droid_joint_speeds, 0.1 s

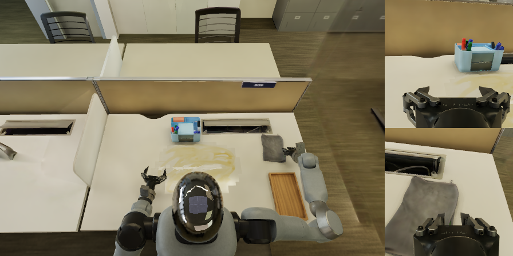R joints -57 24 16 73 50 -32 -17, 563 -605 42, 70 -1 -72, 8 -99 9, 32. L joints 110 -73 -33 -128 -17 15 -2, 413 214 93, 94 -15 -31, -15 -99 3, 102. Camera -177 20 1351, 57 -1 -82, -1 -100 1

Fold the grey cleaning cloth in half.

[0.07, 0.01, -0.05, -0.08, -0.05, -0.01, -0.04, 0.70, 0.00, 0.00, 0.00, 0.00, 0.00, 0.00, 0.00, 0.00]
